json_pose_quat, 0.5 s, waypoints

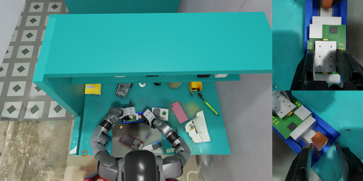R 311 -49 37, 50 51 -69, 72 -70 0, 32. L 313 47 45, 2 -50 -87, -100 -4 1, 29. Camera 9 27 1188, 39 -2 -92, -3 -100 1
{"right": {"position": [0.311, -0.049, 0.037], "rotation": [0.151, -0.848, -0.359, -0.361], "gripper": 0.032}, "left": {"position": [0.313, 0.047, 0.045], "rotation": [0.181, 0.698, -0.668, 0.184], "gripper": 0.029}}

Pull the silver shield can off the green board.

{"right": {"position": [0.313, -0.039, 0.077], "rotation": [0.164, -0.837, -0.366, -0.373]}, "left": {"position": [0.314, 0.049, 0.046], "rotation": [0.179, 0.699, -0.668, 0.183], "gripper": 0.015}}
